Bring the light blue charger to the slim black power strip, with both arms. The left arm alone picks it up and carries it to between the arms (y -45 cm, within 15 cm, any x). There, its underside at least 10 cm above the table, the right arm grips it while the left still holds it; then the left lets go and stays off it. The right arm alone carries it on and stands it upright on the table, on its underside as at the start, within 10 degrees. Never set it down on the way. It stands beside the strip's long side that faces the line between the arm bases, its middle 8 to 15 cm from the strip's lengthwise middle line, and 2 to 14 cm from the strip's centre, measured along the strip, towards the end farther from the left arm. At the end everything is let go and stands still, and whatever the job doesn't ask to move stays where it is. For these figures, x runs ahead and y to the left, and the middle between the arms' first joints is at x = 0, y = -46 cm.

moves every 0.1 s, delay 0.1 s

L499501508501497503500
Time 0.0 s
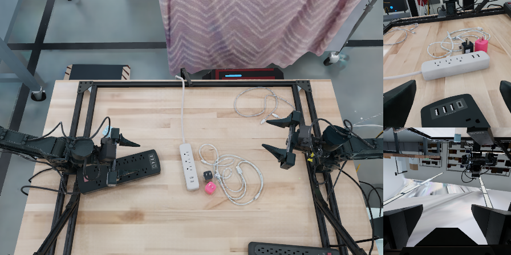C564 R559709344403496524476505403080 L457731331596528507503514401080

L497502517501494506500
L489506534501487513500
L482510547500483518500
L468513552497478522500
L457514550494476523500
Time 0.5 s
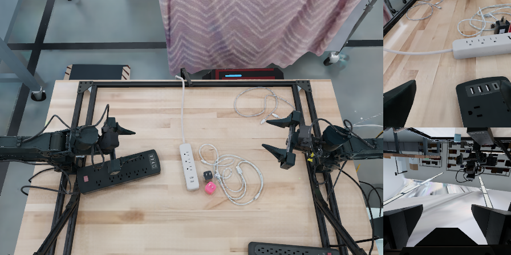C564 R559709344403496524476505403080 L450734349583549528522517404080

L445514540489475523500
L439513532485473521500
L442512515481475517500
L446510504481476513500
L463506497485483507500
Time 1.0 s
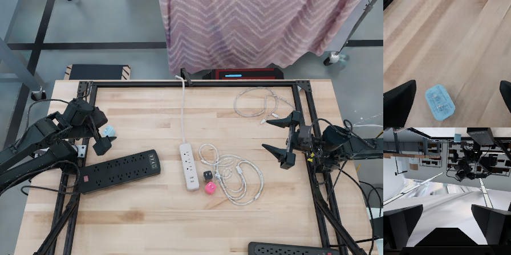C564 R559709344403496524476505403080 L421740362544581539559507419080

L477504495490489503500
L491502497495495501500
L497501499
hold
hold
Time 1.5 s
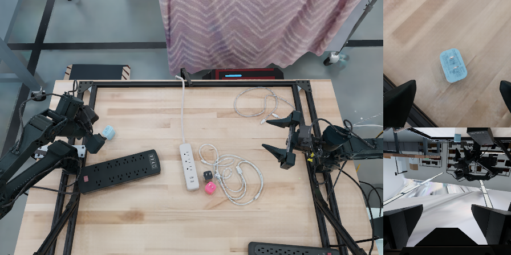C564 R559709344403496524476505403080 L416741361538585536566502425080

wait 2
L502503500501497500494
L503506501501494499494
L503511502503487498488
L503513503504481497491
L504519504504478497480
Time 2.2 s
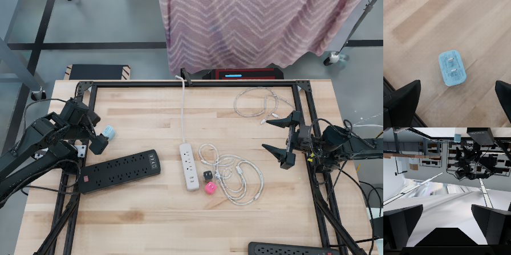C564 R559709344403496524476505403080 L417745361534583544577502436067

L504524506504479497484
L504527506503488498490
L504526506501496499500
L503520504
L502515503
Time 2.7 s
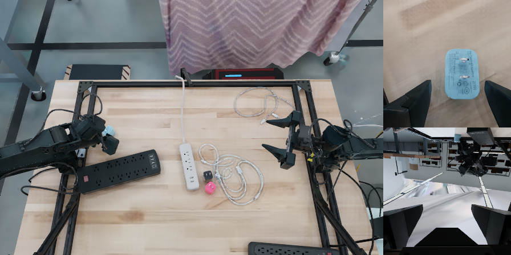C564 R559709344403496524476505403080 L419757364528580553587502451051

L501508502500500501460
L500503501500500500460
L500501499500501500462
L499501499500500500473
L500501499500500501473
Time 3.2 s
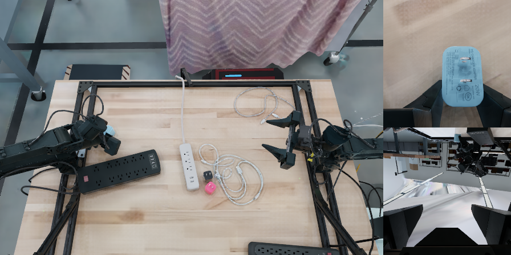C564 R559709344403496524476505403080 L420758365528580553587502451028

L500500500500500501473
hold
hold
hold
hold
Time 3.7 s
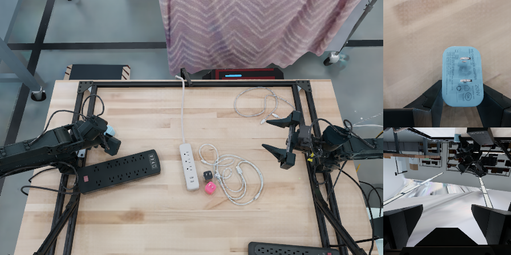C564 R559709344403496524476505403080 L420758365527580553587502452028

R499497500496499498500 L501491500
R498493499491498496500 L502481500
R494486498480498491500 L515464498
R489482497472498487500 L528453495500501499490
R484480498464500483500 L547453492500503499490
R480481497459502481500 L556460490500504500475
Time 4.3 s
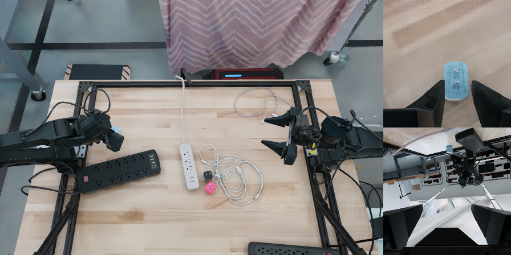C564 R555702343404521519475474407080 L430742363528581552586503449005

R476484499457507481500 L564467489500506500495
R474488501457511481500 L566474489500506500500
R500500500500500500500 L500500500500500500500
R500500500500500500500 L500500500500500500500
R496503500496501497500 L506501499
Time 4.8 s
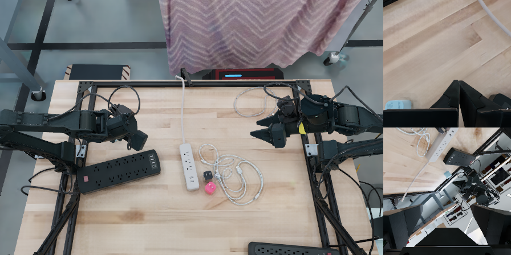C564 R549699343411544513464450421080 L444735360527582550584505446000

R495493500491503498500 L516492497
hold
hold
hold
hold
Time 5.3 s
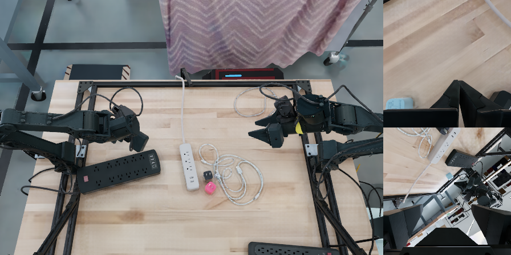C564 R548699342413549511459443429080 L449733359530582550583504444000

L493501500500499500540
L485502500500499500540
L469506500500498500540
L456510500500497500540
L451517499500496500537
L453521499500496500523
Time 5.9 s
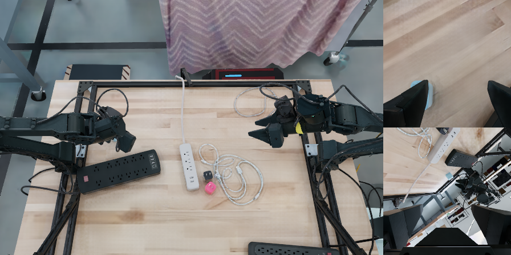C564 R548699342413549511459443429080 L433737359528581551585503448072

L467517499500497500507
L479512499500498500500
L492505499
L497502499
hold
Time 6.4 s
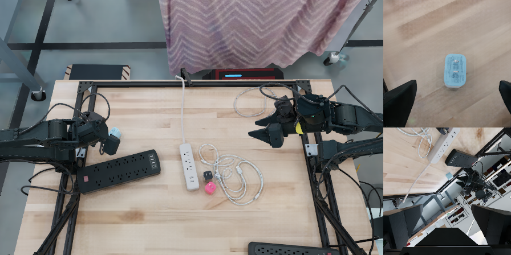C564 R548699342413549511459443429080 L423741359528581552587502451079

hold
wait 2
L500506501500501500491
L501512503500502500491
L502525506500503500474
L504534508500505500479
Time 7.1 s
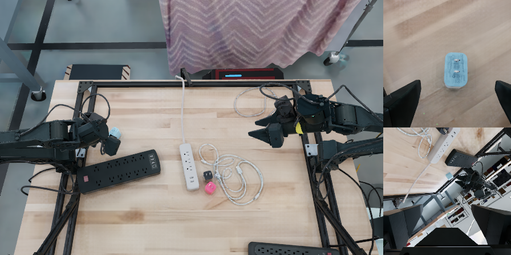C564 R548699342413549511459443429080 L423747360528581551586503449062

L504532507500503500488
L503526505
L503518504
L502514503
L501507502500501500460
